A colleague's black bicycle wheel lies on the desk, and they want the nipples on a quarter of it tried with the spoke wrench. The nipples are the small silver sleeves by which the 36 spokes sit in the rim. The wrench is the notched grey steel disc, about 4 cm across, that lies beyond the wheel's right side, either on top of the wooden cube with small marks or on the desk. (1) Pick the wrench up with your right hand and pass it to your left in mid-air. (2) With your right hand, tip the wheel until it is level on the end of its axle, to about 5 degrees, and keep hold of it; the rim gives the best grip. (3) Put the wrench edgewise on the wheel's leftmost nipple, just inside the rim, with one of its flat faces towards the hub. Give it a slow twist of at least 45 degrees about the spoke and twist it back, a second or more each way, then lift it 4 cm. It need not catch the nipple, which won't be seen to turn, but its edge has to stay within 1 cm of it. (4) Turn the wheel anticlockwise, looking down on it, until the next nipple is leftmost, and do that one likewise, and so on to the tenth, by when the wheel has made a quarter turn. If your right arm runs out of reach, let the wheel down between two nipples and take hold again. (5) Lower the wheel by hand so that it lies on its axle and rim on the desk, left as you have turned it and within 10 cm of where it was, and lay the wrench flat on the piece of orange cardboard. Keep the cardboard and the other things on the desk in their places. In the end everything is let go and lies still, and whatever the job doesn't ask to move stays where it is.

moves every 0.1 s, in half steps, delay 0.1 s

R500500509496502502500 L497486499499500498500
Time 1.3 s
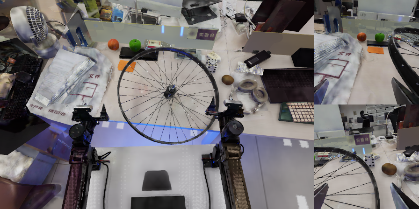C562 R576682357506503600599511493088 L423686351503510599600497497088

R502502519492504502500 L497470499498502496500
R505494533491508504500 L496444497498504492500
R508484543491510504500 L496428497499506489500
R506482544492510506500 L498428496498508487500
R507484550488512508500 L510432497496510487500
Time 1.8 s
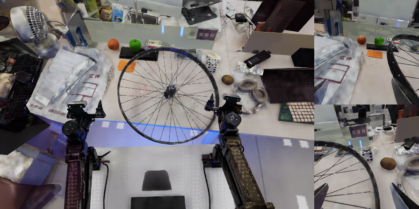C562 R577685363510515598599511488088 L421676351504511599600492497088

R509488560482514509500 L517430498495510485500
R508490554484512508500 L517440498496508487500
R508492552486512507500 L538458501494508483500
R507496555481514507500 L561472506492510479500
R508498552481512507500 L555476509492506479500
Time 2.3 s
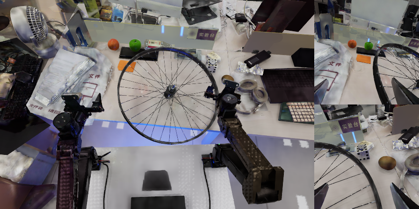C562 R578684376518531593596514477088 L428662351515513598597481488088

R508500547481512507500 L552480510495502480500
R508504547479512508500 L561484510495502480500
R508502549479514508500 L566480512496502478500
R505502533487510504500 L540480509498498483500
R506504530487510504500 L541478511500498482500
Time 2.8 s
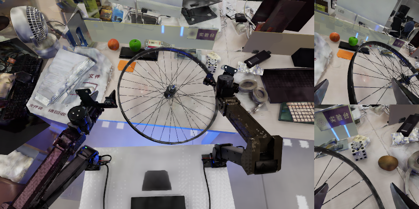C562 R579685388523547585593514467088 L444659352524517595593467483088

R506502539482510504500 L556478510499502480500
R508500547478512506500 L571476512498506477500
R508502530485510505500 L545478509500502482500
R508506530485510505500 L546482509500502482500
R509504540482512504500 L560486509498504481500
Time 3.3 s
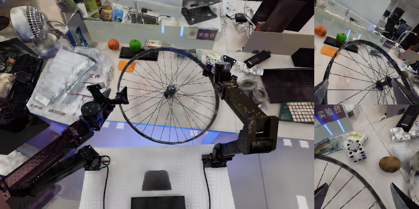C562 R580685397526558577590513459088 L457657354530518594588456481088

R508502547478512506500 L573486509497506479500
R507502528484510503500 L546486507498502483500
R506506526484510503500 L546490507500500482500
R507504537482510504500 L559494507500502482500
R508504545480512505500 L574498506498504481500
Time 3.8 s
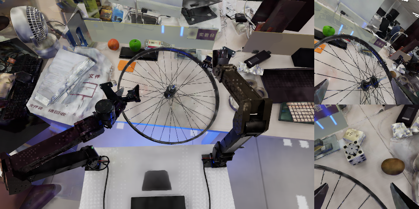C562 R581686408529569566586510451088 L472658356536517592581445479088

R508504525484510503500 L546494504499502485500
R506512522484508503500 L546492504500502482500
R506514530482508504500 L560498504498502483500
R508516539482510504500 L575504503498506481500
R503514521487508504500 L548496503499502485500
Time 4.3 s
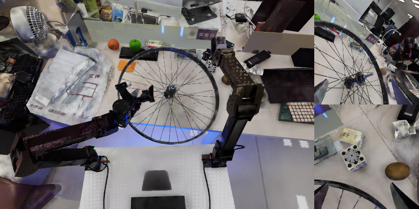C562 R582689418531578554582506444088 L487661357542517589574437477088

R503516521487506504500 L549494505499502485500
R505520529485508505500 L561496506498502483500
R506528535483508506500 L576504505498506481500
R502524517487506504500 L550498502499504485500
R503518514488506503500 L550494502499504485500
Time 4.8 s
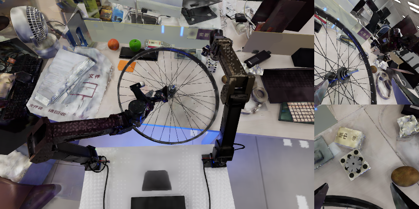C562 R584694426531584544579503439088 L502664357547515587567430476088

R502514521488506503500 L564496504498504483500
R504522527487506504500 L576504505498506481500
R503520510487504502500 L550500502497504486500
R503512501490504503500 L550496502497504484500
R501502502494504501500 L565498502498506481500
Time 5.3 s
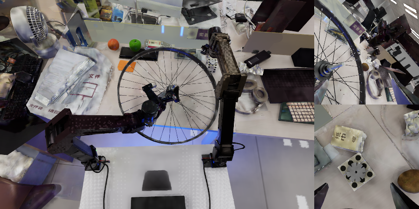C562 R584699432531588536577500436088 L515665358551513585559423476088

R501504506494502501500 L576506501498506481500
R502506499494502501500 L552500501498504487500
R501504493 L545494500498504487500
R501498493 L544494503498504487500
R500496496 L545500500498506487500
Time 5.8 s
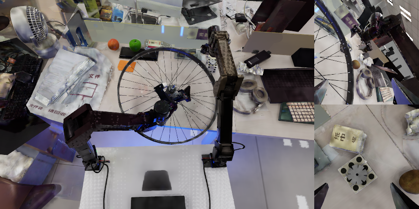C562 R584700433531589533576498435088 L528667359554510583552418476088

R501496497 L538500499499504489500
R501496497 L533496499499504489500
R501496497 L526494498498504492500
L520494499499502494500
L520494499499502494500
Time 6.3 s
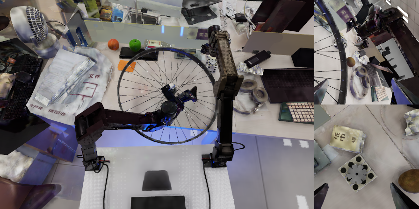C562 R584699433531589533576498434088 L536669360557508582546414477088

L519496498
L519494498499502494500
L517494498499502494500
L511496499
L506494499
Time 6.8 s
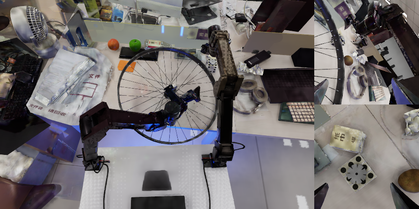C562 R584699433531589533575498434088 L540670360558508581544413477088

L504492498
L504492498
L504492498
L504492498
L504494498
L502496499
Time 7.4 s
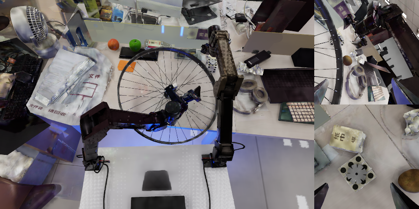C562 R584699433531589533575498434088 L540669360558507581543413477088

hold
hold
hold
R498508501500500500468
R497516504500500500468
R495526509500500500482
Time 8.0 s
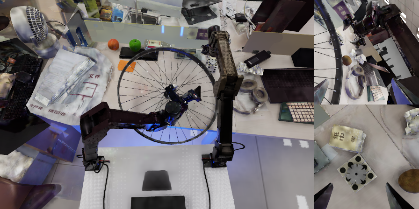C562 R584700432531590532575498434067 L540669360558507581542412477088

R493528512
R492532511501500502500
R495520507
R498512510
R500512509
